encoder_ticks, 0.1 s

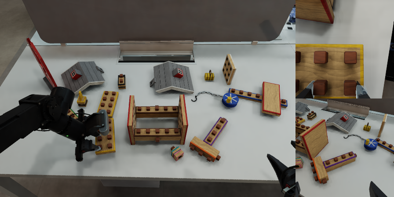R joints -40 39 35 -35 -61 -36, 239 -301 214, 84 44 -31, 46 -89 -1, 74. L joints -6 100 70 -50 28 72, 337 190 82, 10 -49 -87, -98 -17 -1, 45. Camera -1 -1 701, 64 4 -77, 2 -100 -3
1592,2493,2443,1653,1350,1641,74,1981,3189,2849,1478,2365,2866,45

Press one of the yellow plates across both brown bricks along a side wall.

1592,2493,2443,1653,1350,1641,75,1970,3181,2994,1322,2365,2859,0
